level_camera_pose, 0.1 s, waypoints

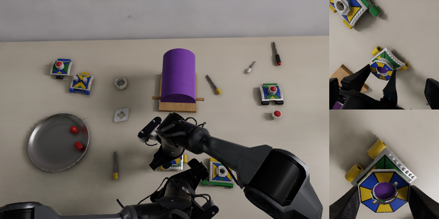R 4 818 231, 1 100 0, 72 -1 69, 57. L 22 731 141, 8 87 48, -74 38 -56, 100. Camera 872, -2 90 43, 100 3 0
R501704308501600500572499569057 L506683285508587548426538444100

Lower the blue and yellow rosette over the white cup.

R501706308501600501573499568016
